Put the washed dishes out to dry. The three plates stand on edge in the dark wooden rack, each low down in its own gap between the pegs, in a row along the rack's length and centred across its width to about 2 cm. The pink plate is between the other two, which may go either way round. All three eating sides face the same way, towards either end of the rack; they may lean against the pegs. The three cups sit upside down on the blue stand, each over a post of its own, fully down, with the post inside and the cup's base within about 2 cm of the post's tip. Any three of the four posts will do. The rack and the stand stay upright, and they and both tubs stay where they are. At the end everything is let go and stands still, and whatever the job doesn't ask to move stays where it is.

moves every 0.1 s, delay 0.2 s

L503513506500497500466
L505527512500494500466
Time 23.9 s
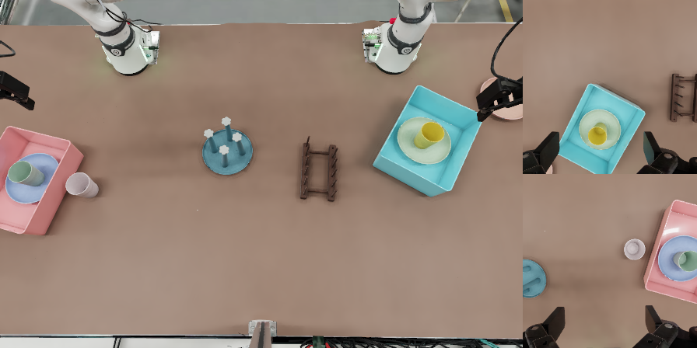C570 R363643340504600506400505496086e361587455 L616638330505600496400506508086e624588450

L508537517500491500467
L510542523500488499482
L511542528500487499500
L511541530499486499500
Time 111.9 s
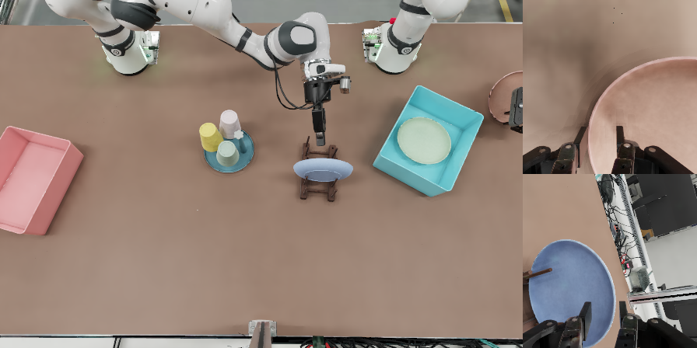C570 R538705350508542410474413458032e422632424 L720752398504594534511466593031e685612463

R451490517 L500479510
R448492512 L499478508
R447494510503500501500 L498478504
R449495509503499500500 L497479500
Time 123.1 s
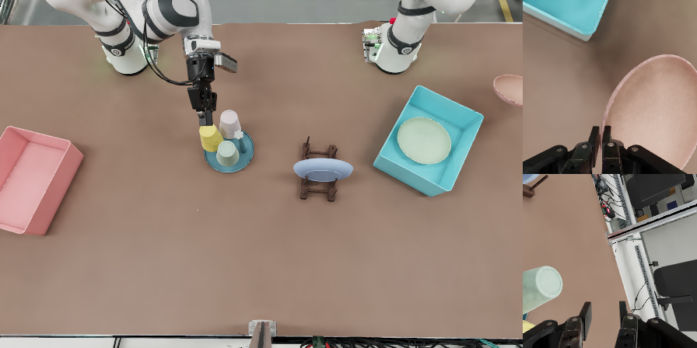C570 R456694358507543410474414456032e376588463 L710716386503599517513483598006e667598475

L446471469488499499495
L443471466486499501495
L441471465485499502495
L439471465484500502495
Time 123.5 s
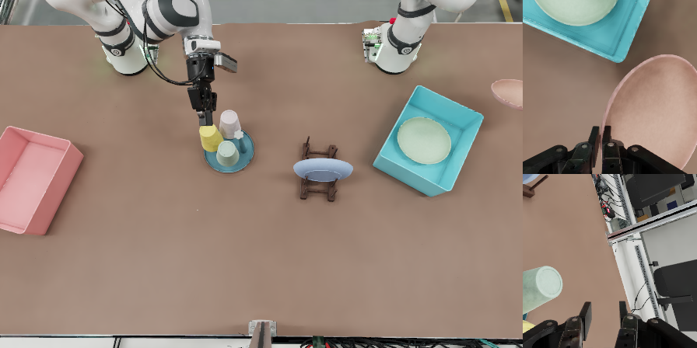C570 R456694358507543410474414456032e376588463 L698704375508599506515493599006e660595479

L438472466484500502495
L441477471485500502495
L446482476487500502495
L451486480489500502495
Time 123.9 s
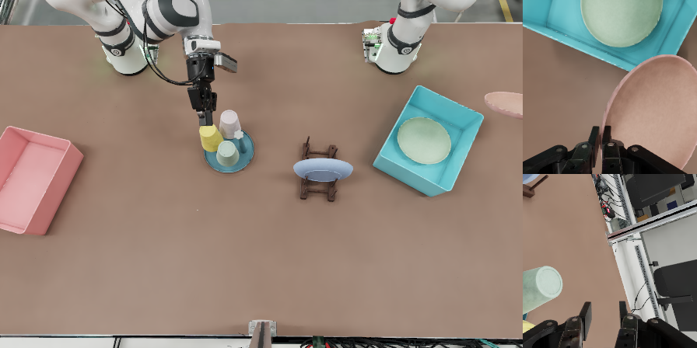C570 R456694358507543410474414456032e376588463 L684692362509599489516509598006e661596485

L453488483490500501495
L453489484490500501495
L452490484490500501495
L450491485489500500495
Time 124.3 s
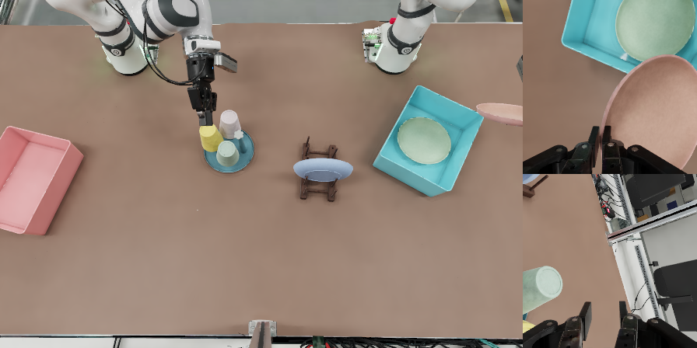C570 R456694358507543410474414456032e376588463 L672684353508597476517523596006e661597487

L450491487489500500495
L450492488490500499495
L451493491490501499495
L451494492489501498495
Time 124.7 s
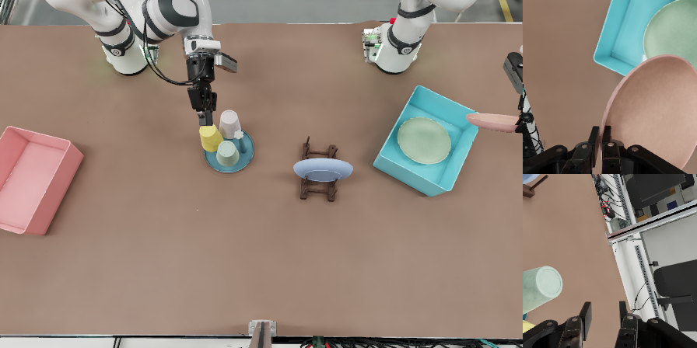C570 R456694358507543410474414456032e376588463 L659677346506593464517534592006e660597488

L451495493489501498495
L449497496489500498495
L449499498489500499495
L449500500489500499495
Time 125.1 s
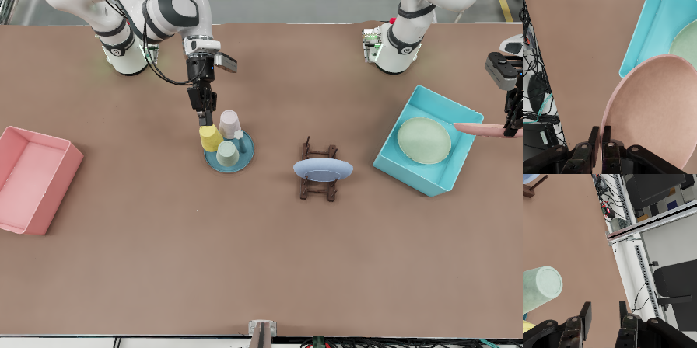C570 R456694358507543410474414456032e376588463 L646671340507588453518545587006e658596488

L449502502489501499495
L449504504490501498495
L449506505490501498495
L448509508490500498495
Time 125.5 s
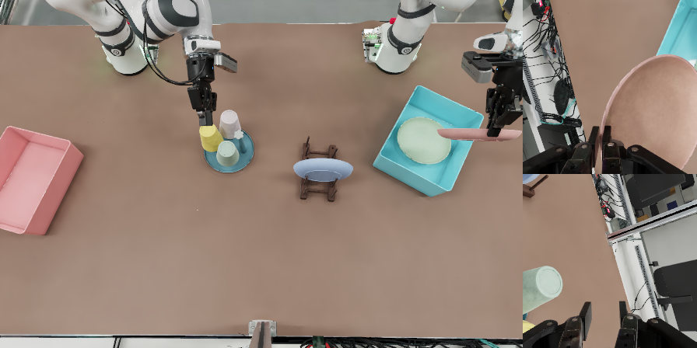C570 R456694358507543410475414456032e376588463 L632666337506581442519556581006e655595489

L448511509490500498495
L448514510491500499495
L449517511491501499495
L449519512491501499495
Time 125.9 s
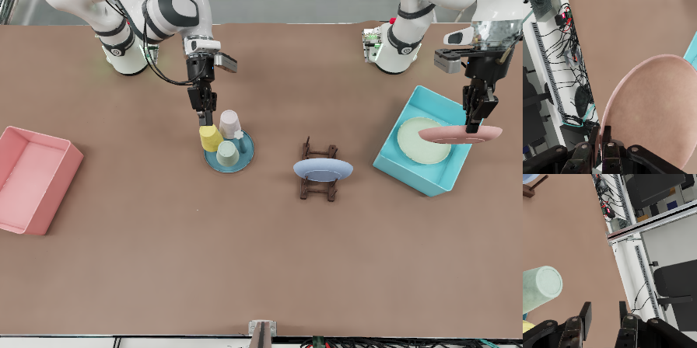C570 R456694358507543410475414456032e376588463 L617663338507573432520565573006e650594491

L450521512492501499495
L450523515492501499495
L450524516492501499495
L451525518493501499495
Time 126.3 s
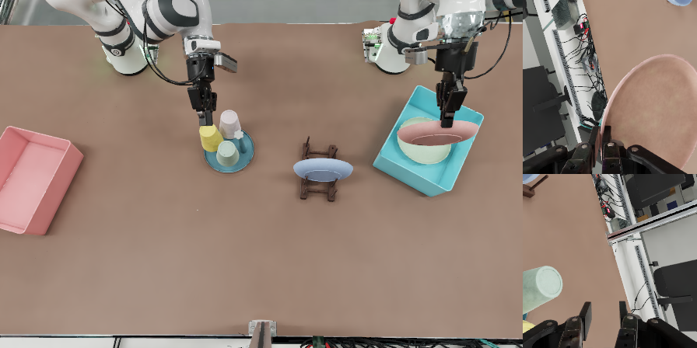C570 R456694358507543410475414456032e376588463 L603662341507564424521574564006e643593493

L452526519493501500495
L453526520493501500495
L456526520493501500495
L457526520493500499495
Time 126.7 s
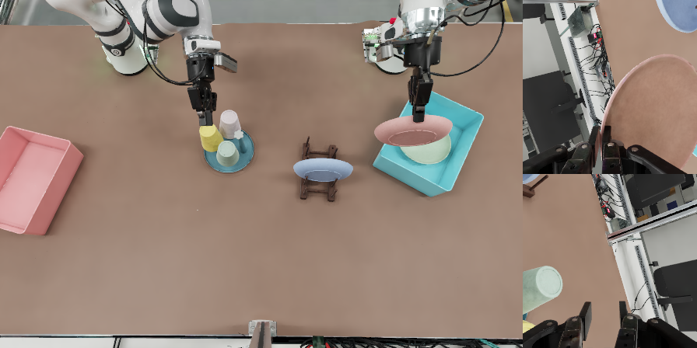C570 R456694358507543410475414456032e376588463 L588663345506556417523580556006e636592494

L457526519493500499495
L457525519493500499495
L456526518493501499495
L454525517493501499495
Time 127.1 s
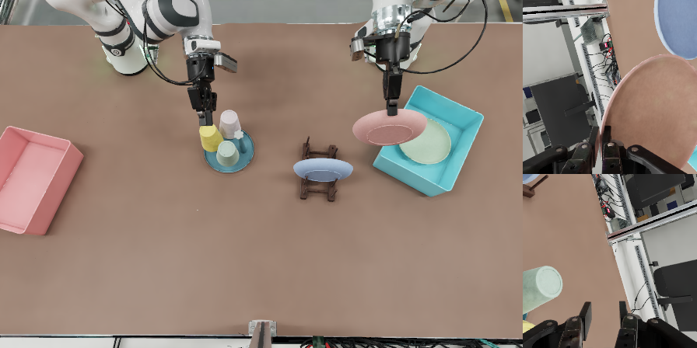C570 R456694358507543410475414456032e376588463 L574665350506548412523585548006e632591495

L452524516493502500495
L449524514494502500495
L448525512494502500495
L448526510494502500495
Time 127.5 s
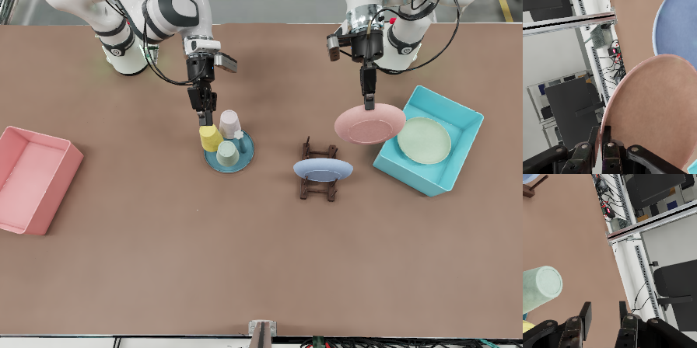C570 R456694358507543410475414456032e376588463 L562668356507540408524588540006e628591493

L452532503495502500495
L458536496496502500495
L465538492497502500495
L470537490498502501495
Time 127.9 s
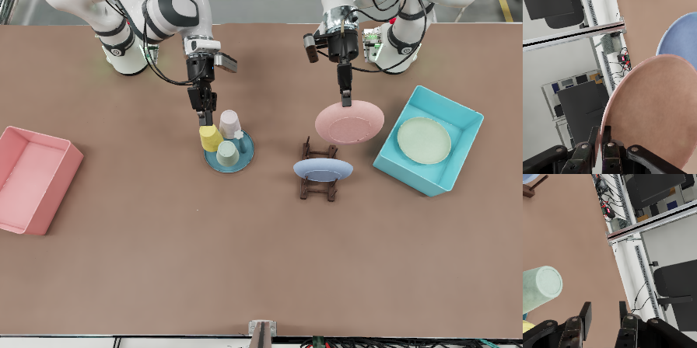C570 R456694358507543410475414456032e376588463 L549671359507532406525591533006e623589486

L477532492
L483528491
L489524492
L492521492
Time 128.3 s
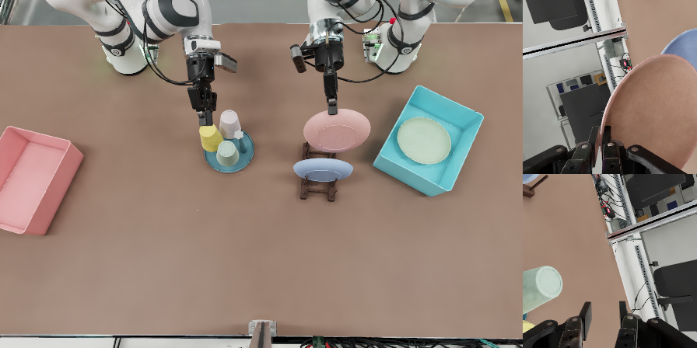C570 R456694358507543410475414456032e376588463 L543677357507530405525592531005e617587475

L494521493
L494521493
L494522493
L494523493
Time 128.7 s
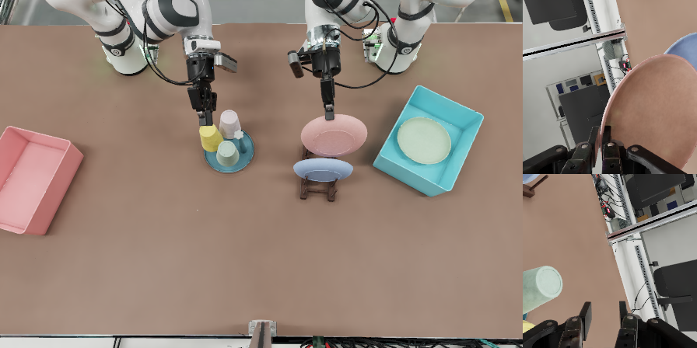C570 R456694358507543410475414456032e376588463 L541679354507530405525592530005e615587470

L495521495
L495519498
L495517499
L495515500
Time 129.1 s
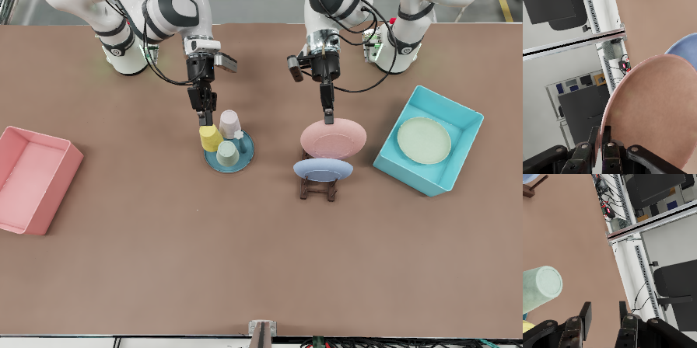C570 R456694358507543410475414456032e376588463 L541681352507530405525592530005e614587467

L496515501
L496515501
L497515501
L499512502
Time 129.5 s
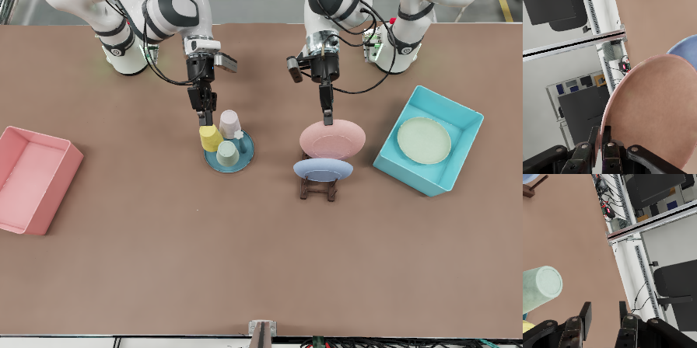C570 R456694358507543410475414456032e376588463 L541682352506530405525592530005e613587466

L499507502
L499501502
L499497502
L499495502
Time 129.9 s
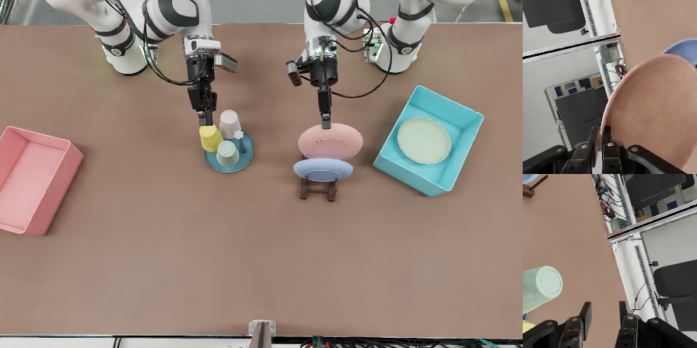C570 R456694359507543410475414456032e376588463 L540686352505531405525592531005e612588463

L500496501
L501496501
L502496500
L502496500
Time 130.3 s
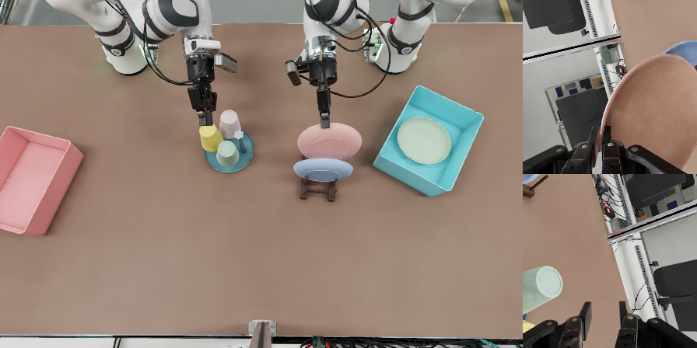C570 R456694359507543410474414456032e376588463 L540686352505530405525592530005e612588463

L502496500
L502497500
L501498501
hold
hold
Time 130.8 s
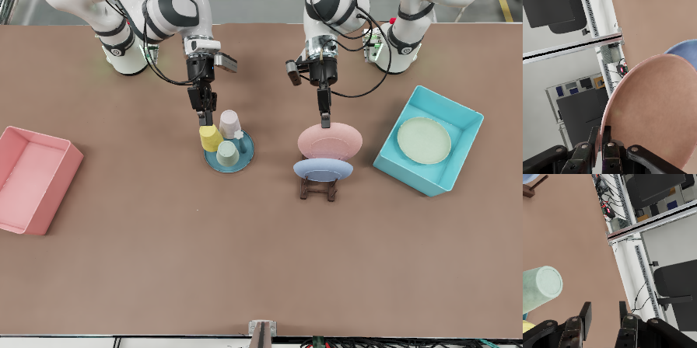C570 R456694359507543410474414456032e376588463 L540685352505530405525592530005e612588463

L501501501
L502502501
L502502501
L501502501
L501502501
L501501501
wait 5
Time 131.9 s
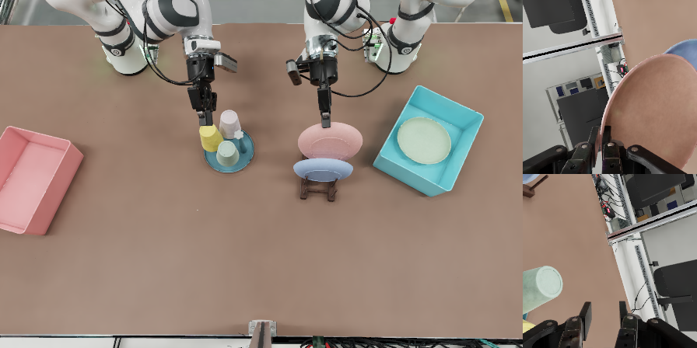C570 R456694359507543410475414456032e376588463 L540685352505530405525592530005e612587464

L500503497
L500505493499499500495
L500507492
L499508490
L498509490
L497509491
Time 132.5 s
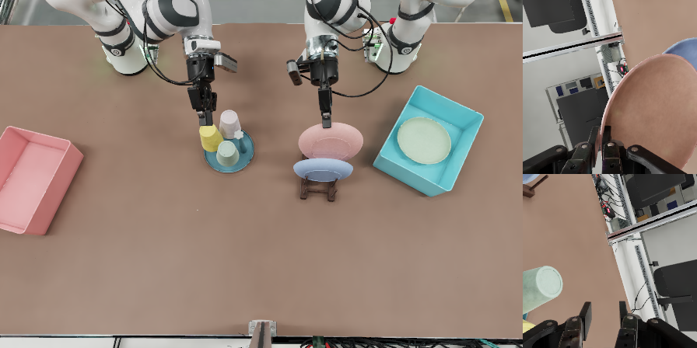C570 R456694359507543410475414456032e376588463 L540685352505530405525592530005e613587464

L496518493
L496525494
L496534496500499500495
L496541499
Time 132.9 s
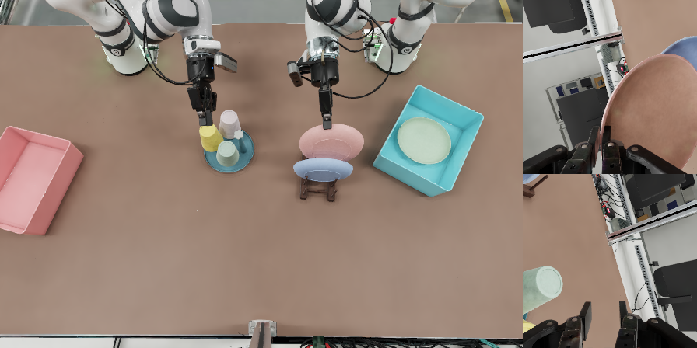C570 R456694359507543410475414456032e376588463 L541686351505530405525592530005e612588462

L494542499503499500495
L493539499504500500495
L492532498504500500495
L491525494
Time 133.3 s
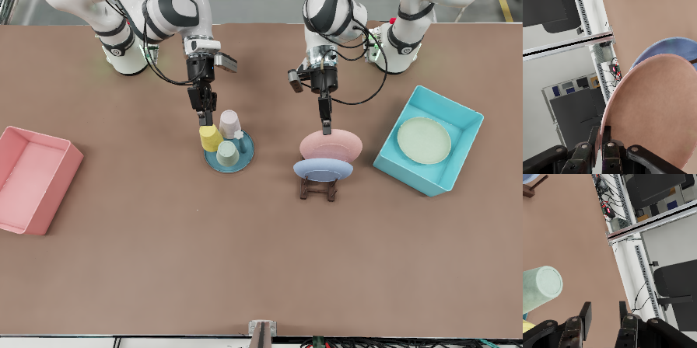C570 R456694359507543410475414456032e376588463 L542695352506532405526591532005e610589457

L491521492502500501495
L491520490503500501495
L491520490503499501495
L491520489503499501495
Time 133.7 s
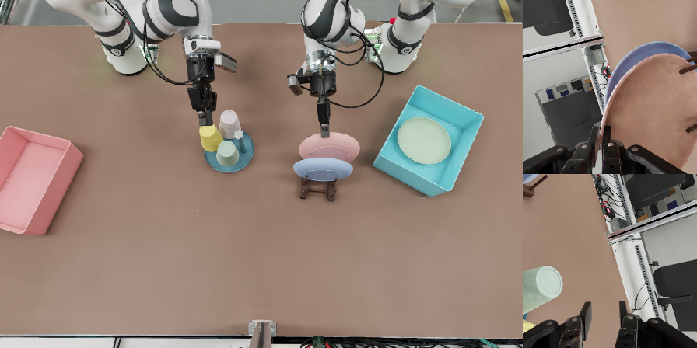C570 R456694359507543410475414456032e376588463 L542701353506535406527590535006e608589453

L491520489503500501495
L491521488503500501495
L491518489503500501495
L491515490
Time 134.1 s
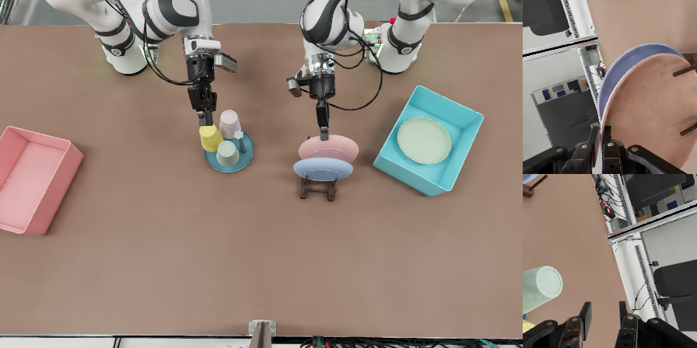C570 R456694359507543410475414456032e376588463 L542704352506537407527589537006e607590451

L491512491
L491510491
L492509492
L493510493
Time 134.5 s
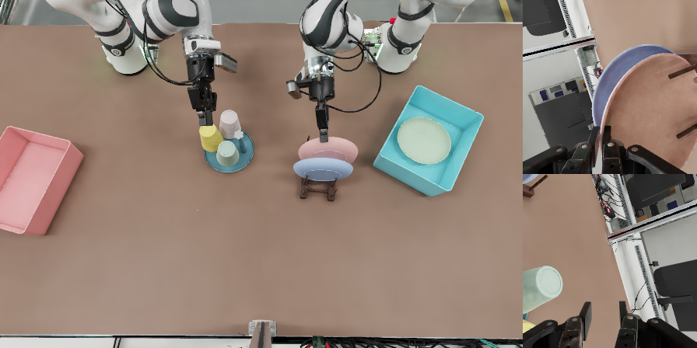C570 R456694359507543410475414456032e376588463 L542705351506538408527589538005e607591449

L495509495
L496506498
L497502500
L499498502
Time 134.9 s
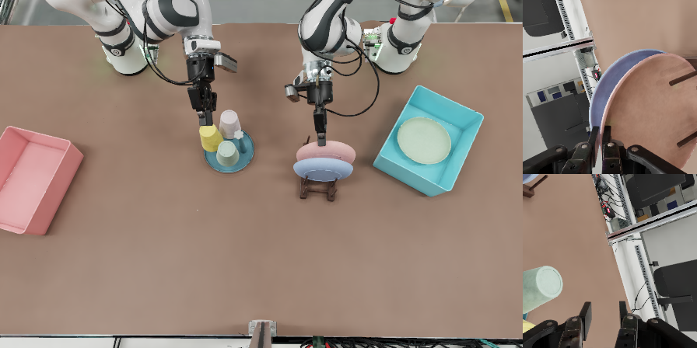C570 R456694359507543410475414456032e376588463 L540708349506539408526588539005e606592446

L501498502
L502498502
L502498501
L503498501
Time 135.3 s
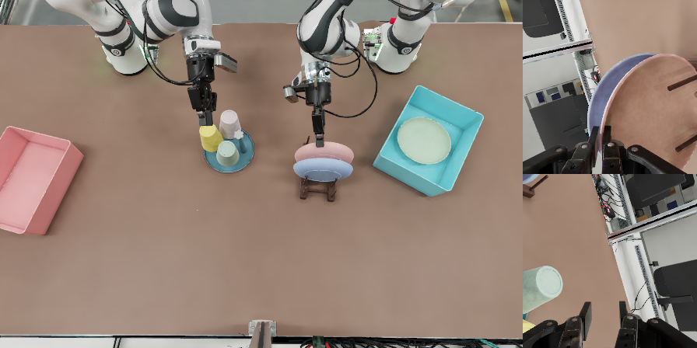C570 R456694359507543410475414456032e376588463 L539708349505540408526588540005e605592444

L503498501
L503498501
L503498501
L503498501
L503498501499500500527
L502498501499500500527
L502498501499500500527
L501498502500500500515
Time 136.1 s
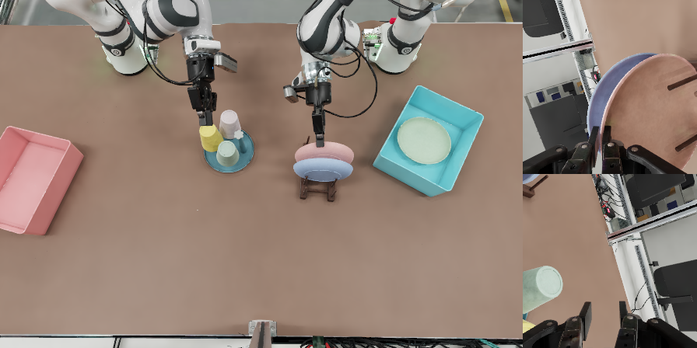C570 R456694359507543410475414456032e376588463 L539708349506539408526588539011e605592444

L501499502
L501499502
L501498501
hold
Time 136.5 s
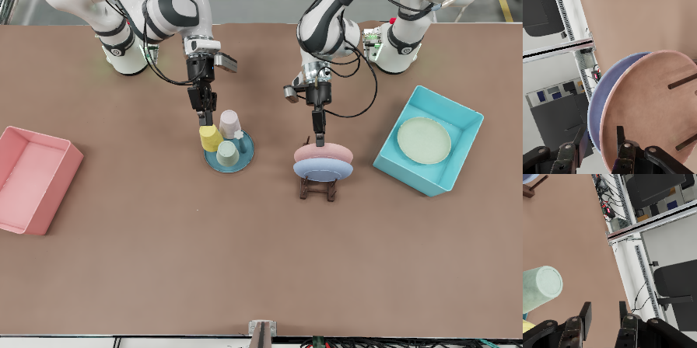C570 R456694359507543410475414456032e376588463 L540708349506539408526588539032e606592444

hold
hold
hold
L499502501
L499496515
